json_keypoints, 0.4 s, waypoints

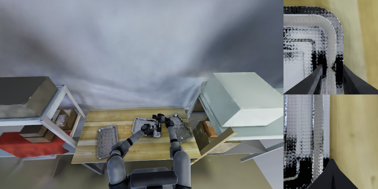R 603 -155 27, 41 43 -81, 91 -19 36, 0. L 419 -88 37, -16 -31 -94, -97 20 10, 28. Camera -53 47 1164, 68 -4 -73, -5 -100 0
{"right": {"points": [553.7, -206.7, 123.5, 593.5, -153.2, 23.3, 611.7, -157.1, 30.4]}, "left": {"points": [437.9, -51.0, 149.5, 395.1, -83.2, 39.4, 442.3, -92.8, 34.5]}}

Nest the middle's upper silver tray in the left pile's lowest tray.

{"right": {"points": [548.1, -206.1, 113.8, 585.1, -152.5, 12.6, 603.5, -156.2, 19.3]}, "left": {"points": [441.1, -51.5, 162.9, 400.1, -84.2, 52.3, 446.6, -93.5, 48.1]}}
